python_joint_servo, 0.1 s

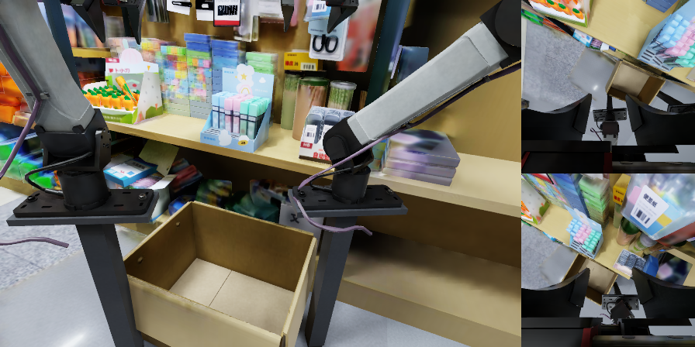R joints 40 47 73 -66 31 23, 192 -169 309, 83 2 -55, 3 -100 1, 87. L joints -3 69 84 -72 1 2, 248 216 269, 54 -4 -84, -9 -100 -1, 69. Camera -416 -4 285, 88 -12 -46, -11 -99 5
right.servo_j([0.691, 0.822, 1.281, -1.156, 0.541, 0.399])
right.gripper.move(0.087)
left.servo_j([-0.048, 1.202, 1.471, -1.264, 0.015, 0.042])
left.gripper.move(0.069)

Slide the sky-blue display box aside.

left.servo_j([-0.203, 1.076, 1.303, -1.107, -0.082, -0.096])
left.gripper.move(0.067)
